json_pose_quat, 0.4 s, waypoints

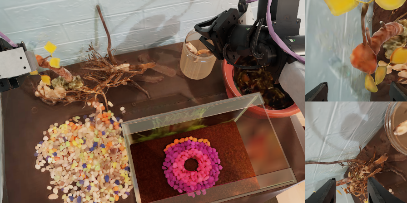R 503 -195 234, 67 49 -56, -41 -38 -83, 29. L 543 235 193, 54 -41 -74, -83 -10 -55, 55. Camera 150 0 754, 37 -8 -92, -22 -98 0
{"right": {"position": [0.503, -0.195, 0.234], "rotation": [0.412, -0.799, 0.374, -0.228], "gripper": 0.029}, "left": {"position": [0.543, 0.235, 0.193], "rotation": [0.054, -0.649, 0.668, -0.359], "gripper": 0.055}}

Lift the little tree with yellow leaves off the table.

{"right": {"position": [0.501, -0.187, 0.248], "rotation": [0.423, -0.801, 0.351, -0.239], "gripper": 0.027}, "left": {"position": [0.541, 0.232, 0.188], "rotation": [0.038, -0.647, 0.670, -0.362], "gripper": 0.056}}
